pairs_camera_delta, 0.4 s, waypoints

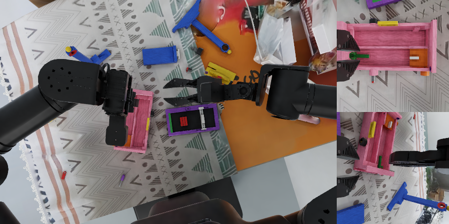R 1 -62 725, -82 1 58, -5 -100 -5, 30. L -131 -33 719, -2 -2 100, -99 -13 -2, 16. Camera 808, 1 1 -100

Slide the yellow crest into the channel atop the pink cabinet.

R: position x=+63 y=-25 z=+2 rotation rx=+7.9 ry=+12.3 rz=-19.8 grip=+1 | L: position x=+0 y=+0 z=+0 grip=+1
